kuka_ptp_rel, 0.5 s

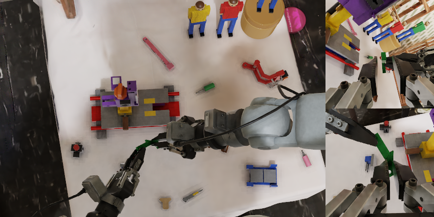R joints -3 32 -78 113 49 -12 -4, 321 -4 163, 20 68 -70, 96 -28 0, 10. L joints 90 -49 7 -106 -78 -13 15, 306 34 171, 73 -64 -24, -14 -49 86, 20. Camera 107 33 1359, 23 -6 -97, -25 -97 0

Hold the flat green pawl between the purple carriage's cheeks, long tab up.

R: GRIP(0.0)
L: PTP_REL {A1 -1.74, A2 -1.52, A3 0.59, A4 0.96, A5 0.41, A6 0.84, A7 -0.86}
L: GRIP(15.7)
